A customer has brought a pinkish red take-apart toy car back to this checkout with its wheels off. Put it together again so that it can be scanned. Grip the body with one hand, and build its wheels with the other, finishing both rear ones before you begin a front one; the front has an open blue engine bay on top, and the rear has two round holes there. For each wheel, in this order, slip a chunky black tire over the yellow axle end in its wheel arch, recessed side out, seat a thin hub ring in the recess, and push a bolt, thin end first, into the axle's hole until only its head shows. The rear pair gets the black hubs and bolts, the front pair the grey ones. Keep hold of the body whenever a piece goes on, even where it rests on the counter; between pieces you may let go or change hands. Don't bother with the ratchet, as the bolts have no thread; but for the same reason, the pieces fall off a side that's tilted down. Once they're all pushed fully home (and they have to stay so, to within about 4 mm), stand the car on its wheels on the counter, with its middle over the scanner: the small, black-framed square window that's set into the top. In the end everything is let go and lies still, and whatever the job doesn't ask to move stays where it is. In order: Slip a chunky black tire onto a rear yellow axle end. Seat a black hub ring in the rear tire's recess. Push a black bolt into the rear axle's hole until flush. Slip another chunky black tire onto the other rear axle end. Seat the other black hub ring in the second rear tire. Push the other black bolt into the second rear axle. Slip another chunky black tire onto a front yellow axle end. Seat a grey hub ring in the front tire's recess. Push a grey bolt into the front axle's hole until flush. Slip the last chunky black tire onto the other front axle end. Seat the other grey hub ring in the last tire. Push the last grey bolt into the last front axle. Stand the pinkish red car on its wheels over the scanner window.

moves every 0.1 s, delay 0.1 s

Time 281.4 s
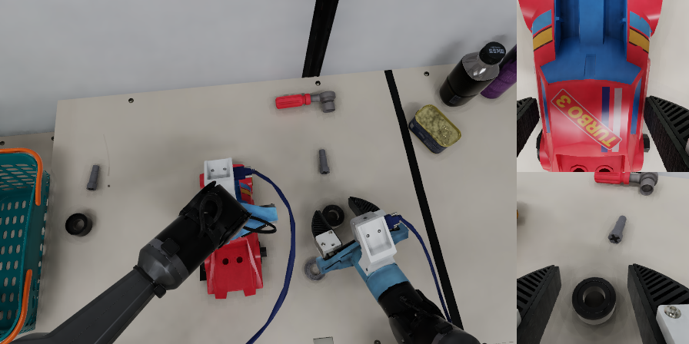C570 R535671291467549581593500538060 L486670283497599515599501513093

L499503500
L499503499
L499503499
L499502499
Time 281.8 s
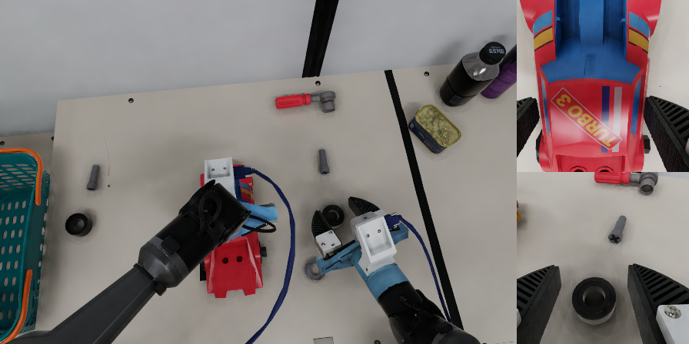C570 R535671291467549581593500538060 L486671283497599515599501512093

L499502499
L499501499
hold
hold
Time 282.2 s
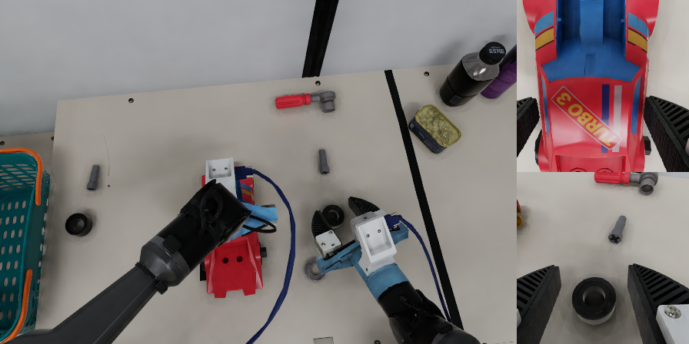C570 R535671291467549581593500538060 L486671283497599515599501511093

hold
hold
L499499500500500500514
L499500500
hold
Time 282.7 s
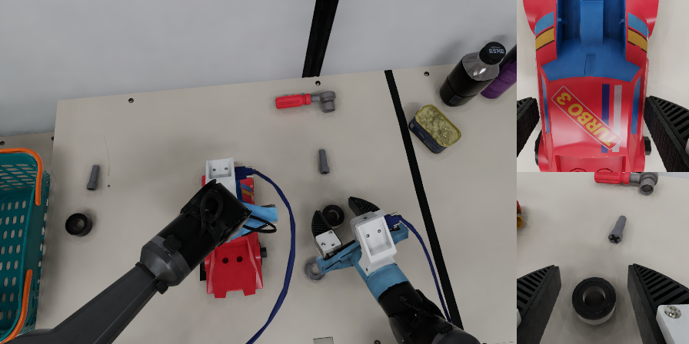C570 R535671291467549581593500538060 L486671283497599515599501511095

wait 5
L500495500
L500491500501499499500
L501487500503500498500
L503483501504500498500
L502481501505500499500
